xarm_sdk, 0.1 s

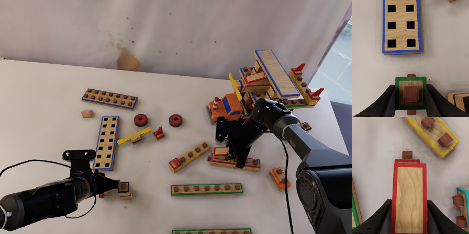R 388 -156 74, 0 25 -97, 100 -3 -1, 31. L 237 228 84, 51 8 -86, 14 -99 -1, 30. Camera 2 -36 733, 60 8 -79, 13 -99 0
right.set_servo_cartesian([387.9, -156.1, 74.0, -179.5, -14.6, 88.0])
right.set_gripper_position(265)
left.set_servo_cartesian([237.4, 227.5, 84.2, -179.6, -31.0, 8.1])
left.set_gripper_position(259)

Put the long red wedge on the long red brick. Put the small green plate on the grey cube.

right.set_servo_cartesian([387.8, -155.7, 73.5, -179.5, -14.6, 88.3])
right.set_gripper_position(0)
left.set_servo_cartesian([234.3, 228.5, 73.3, -179.5, -30.6, 7.6])
left.set_gripper_position(0)
